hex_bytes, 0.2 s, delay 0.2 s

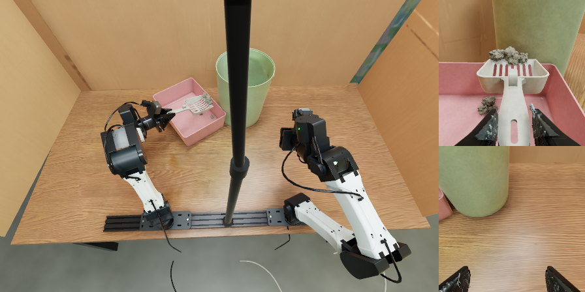R 245 600 420, -2 58 81, 100 0 2, 51. L -210 734 612, 81 9 58, 58 -1 -81, 21. Camera 909, 0 86 52, 100 0 0

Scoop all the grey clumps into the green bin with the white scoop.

80080080080080080073783C7FD7F382F8507F0FFF
